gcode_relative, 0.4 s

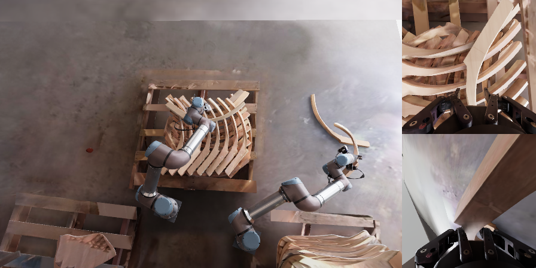R 845 -882 254, 47 -53 -71, -10 77 -64, 38. L 719 328 279, -1 0 -100, 97 24 -1, 65. Camera -1 -15 2353, 28 13 -95, 35 -94 -3

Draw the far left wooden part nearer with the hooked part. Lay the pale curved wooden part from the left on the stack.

T1 G91 G1 X-5.4 Y-15.7 Z10.1 A2.0 B4.0 C4.6 S0.0
T2 G91 G1 X-69.5 Y80.0 Z26.7 A0.1 B0.0 C5.0 S64.7
